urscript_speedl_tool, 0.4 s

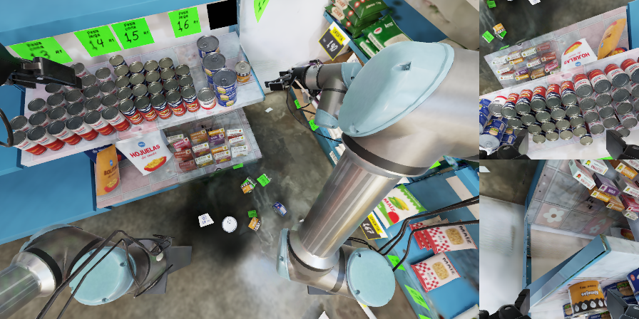R 136 625 601, -63 58 51, -70 -15 -70, 87. L -369 324 298, 0 88 47, -100 -1 0, 88. Camera 1254, 0 93 38, 100 -1 0

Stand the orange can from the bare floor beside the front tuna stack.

speedl(in_tool([0.192, 0.004, -0.088, 0.42, -0.17, 0.94]), a=5) # right
rq_move(1) # right
speedl(in_tool([0.000, 0.000, 0.000, 0.00, 0.00, 0.00]), a=5) # left
rq_move(0) # left
